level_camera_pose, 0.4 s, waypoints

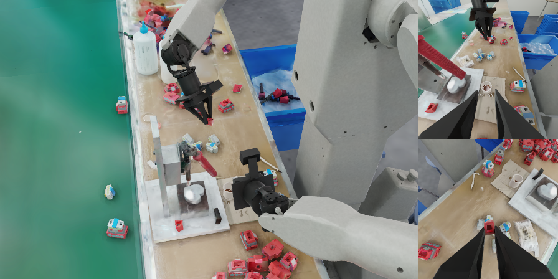R -5 913 1001, 42 81 -41, -65 -5 -76, 18. L 83 894 755, -27 48 84, 95 1 31, 31. Camera 1027, 0 71 71, 100 0 0
R499728500542581459435495424018 L521724439473548584595501531031

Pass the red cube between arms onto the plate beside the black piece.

R513726488538575446420498441011 L530717454459547578588501547031
